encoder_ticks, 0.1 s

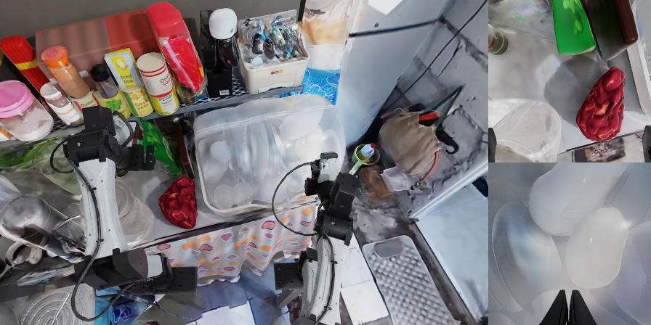R joints -20 35 29 -14 -27 -8, 275 -249 231, 95 14 -29, 14 -99 -1, 5. L joints 13 78 97 -85 7 12, 272 270 296, 43 -2 -90, -2 -100 2, 98. Camera -164 -29 980, 52 -1 -85, -3 -100 -1
1821,2443,2383,1891,1743,1955,5,2194,2931,3153,1082,2124,2180,98

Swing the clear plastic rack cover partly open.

1877,2549,2502,1810,1813,1946,4,2194,2931,3153,1082,2124,2180,98
